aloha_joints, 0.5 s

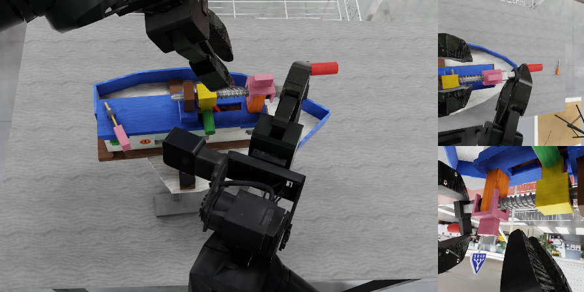R joints -14 -14 48 -112 140 62 83, 499 -185 305, 87 -44 -24, 27 3 96, 55. L joints -98 19 -83 -86 53 61 -51, 498 -75 335, 0 -49 -87, -100 2 -1, 36. Camera 153 3 867, 40 -10 -91, -6 -99 8
[-1.712, 0.333, -1.447, -1.493, 0.931, 1.062, -0.886, 0.36, -0.249, -0.243, 0.840, -1.962, 2.440, 1.080, 1.457, 0.54]

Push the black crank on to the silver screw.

[-1.712, 0.333, -1.447, -1.493, 0.931, 1.062, -0.886, 0.36, -0.261, -0.218, 0.865, -1.934, 2.473, 1.097, 1.475, 0.14]
